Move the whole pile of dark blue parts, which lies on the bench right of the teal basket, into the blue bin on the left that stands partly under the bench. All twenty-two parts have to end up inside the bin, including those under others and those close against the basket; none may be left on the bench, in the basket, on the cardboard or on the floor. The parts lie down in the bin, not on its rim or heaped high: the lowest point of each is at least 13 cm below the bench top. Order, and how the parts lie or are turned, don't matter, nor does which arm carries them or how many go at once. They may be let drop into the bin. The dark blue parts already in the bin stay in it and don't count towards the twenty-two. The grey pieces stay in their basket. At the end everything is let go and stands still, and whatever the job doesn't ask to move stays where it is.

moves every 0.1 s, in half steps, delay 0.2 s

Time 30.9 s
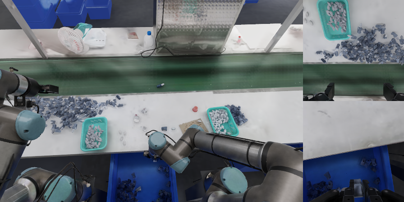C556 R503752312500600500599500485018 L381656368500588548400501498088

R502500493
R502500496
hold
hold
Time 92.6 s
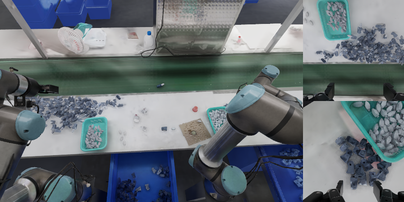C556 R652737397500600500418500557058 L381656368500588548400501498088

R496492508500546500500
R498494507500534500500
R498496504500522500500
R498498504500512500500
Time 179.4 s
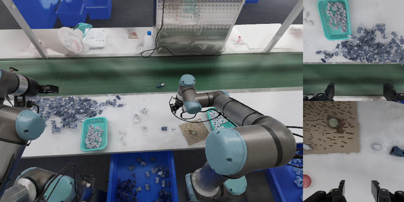C556 R550741391500600500402500483051 L381656368500588548400501498087

R764484605498594501500
R697490569498568501500
R734488564498578501500
R764486552498586501500
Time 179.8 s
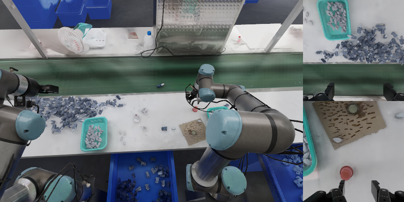C556 R579739405500600500402500520051 L381656368500588548400501498087

R715490538500570500500
R735490524500576500500
R733490510500574500500
R729490498500572500500
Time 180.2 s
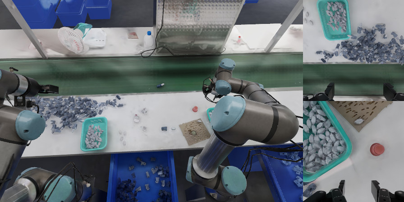C556 R606737411500600500413500550051 L381656368500588548400501498087

R707492491500564500500
R660496488498548501500
R606498489498532501500
R562502492498518501500
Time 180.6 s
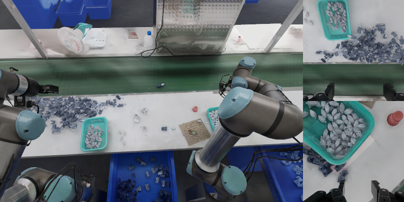C556 R633735411500600500431500572051 L381656368500588548400501498087

R530502495500510500500
R513504497
R504504499
R503504500
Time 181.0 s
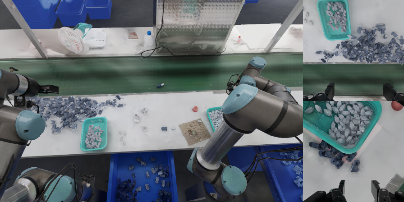C556 R640735410500600500436500577051 L381656368500588548400501498087

R500504500
R499504498
hold
hold
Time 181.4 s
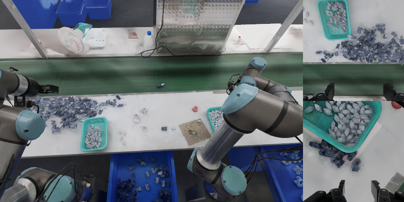C556 R640735410500600500437500578051 L381656368500588548400501498087

hold
hold
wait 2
R495506497500504500487
R488516492500506500487
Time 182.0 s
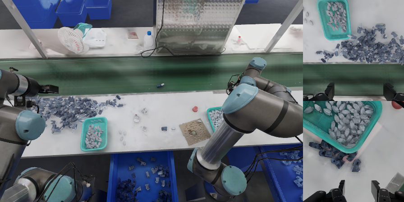C556 R640736410500600500437500578051 L381656368500588548400501498087

R484524490500510500487
R481530487500512500490
R483534489500514500500
R485538489500516500500
